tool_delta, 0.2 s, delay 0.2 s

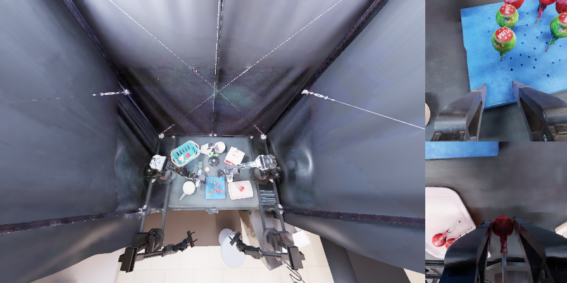R 221 1204 219, 29 95 -8, 4 7 100, 23. L -17 1214 182, 80 58 -13, -16 0 -99, 32. Camera 1246, 3 90 44, 100 -3 0

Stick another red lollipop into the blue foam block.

R498499473517537509486 L497500501500499500499
